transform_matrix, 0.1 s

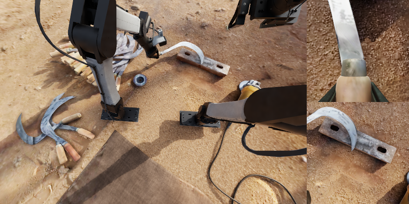R 277 -268 356, 46 -1 -89, 1 -100 1, 98. L 397 40 73, 15 -48 -87, -92 -38 5, 31. Camera -82 6 601, 28 6 -96, 7 -100 -4
right matrix: 0.889 0.008 0.458 0.277 0.013 -1.000 -0.007 -0.268 0.458 0.013 -0.889 0.356; gripper: 0.098
left matrix: 0.354 -0.923 0.154 0.397 -0.792 -0.383 -0.475 0.040 0.497 0.046 -0.866 0.073; gripper: 0.031

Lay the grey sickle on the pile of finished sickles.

left matrix: 0.417 -0.871 0.261 0.407 -0.720 -0.491 -0.491 0.072 0.555 0.017 -0.831 0.115; gripper: 0.000
